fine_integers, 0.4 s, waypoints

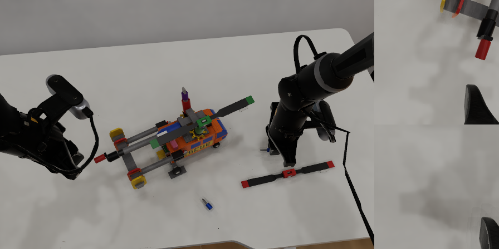R 333 -213 46, 0 -1 -100, -100 5 0, 8. L 299 199 188, 22 -22 -95, -76 -65 -3, 25. Camera 19 24 718, 51 -6 -86, -11 -99 0
33324,-21266,4616,21655,-22697,81,763,29923,19865,18775,27229,-12612,4529,2541

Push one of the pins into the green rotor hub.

34356,-19432,17872,24899,-20328,142,0,28203,12607,19607,23360,-11636,2605,2481
